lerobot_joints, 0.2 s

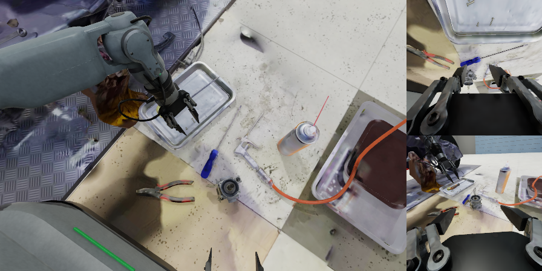R joints -124 67 36 97 13 30 -20, 172 -247 179, 82 39 -42, 43 -90 0, 101. L joints 45 -71 5 -77 -147 -6 -73, 394 4 122, -8 -50 -86, 97 -25 6, 51. Camera 220 -132 750, 26 14 -96, 50 -87 1
{"right_j1.pos": -123.5, "right_j2.pos": 66.5, "right_j3.pos": 35.9, "right_j4.pos": 97.4, "right_j5.pos": 13.0, "right_j6.pos": 30.5, "right_j7.pos": -20.3, "right_grip.pos": 100, "left_j1.pos": 44.5, "left_j2.pos": -71.0, "left_j3.pos": 5.0, "left_j4.pos": -76.9, "left_j5.pos": -147.0, "left_j6.pos": -5.8, "left_j7.pos": -73.1, "left_grip.pos": 50}

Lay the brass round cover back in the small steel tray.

{"right_j1.pos": -123.5, "right_j2.pos": 66.5, "right_j3.pos": 35.9, "right_j4.pos": 97.4, "right_j5.pos": 13.0, "right_j6.pos": 30.5, "right_j7.pos": -20.3, "right_grip.pos": 100, "left_j1.pos": 40.4, "left_j2.pos": -69.9, "left_j3.pos": 6.5, "left_j4.pos": -72.7, "left_j5.pos": -146.0, "left_j6.pos": -1.4, "left_j7.pos": -75.5, "left_grip.pos": 57}
